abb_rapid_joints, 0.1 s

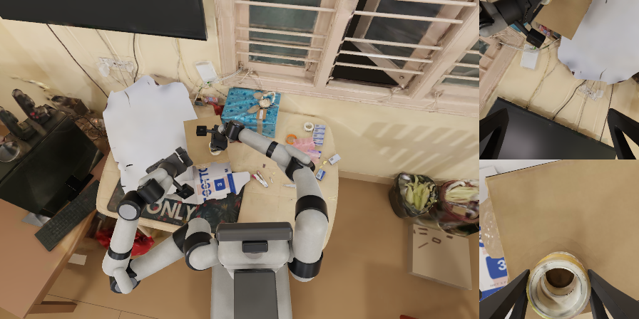R joints -58 1 -56 -76 8 52 -55, 498 160 188, 2 45 -89, 100 -3 1, 51. L joints 41 73 126 -140 30 -35 -92, 280 254 468, 77 2 -63, -35 85 -40, 89. Camera -153 21 1267, 47 2 -88, -1 -100 -2
T_ROB_R: MoveAbsJ [-57.9,1.0,-55.8,-76.2,8.4,52.2,-54.7], vmax, fine, tool0;
T_ROB_R: g_MoveTo 50.6;
T_ROB_L: MoveAbsJ [41.3,73.0,125.7,-139.9,29.9,-34.9,-91.9], vmax, fine, tool0;
T_ROB_L: g_MoveTo 89.4;

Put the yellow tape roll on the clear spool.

T_ROB_R: MoveAbsJ [-58.0,0.8,-56.1,-76.0,8.3,52.3,-54.6], vmax, fine, tool0;
T_ROB_R: g_MoveTo 40.9;
T_ROB_L: g_MoveTo 89.3;
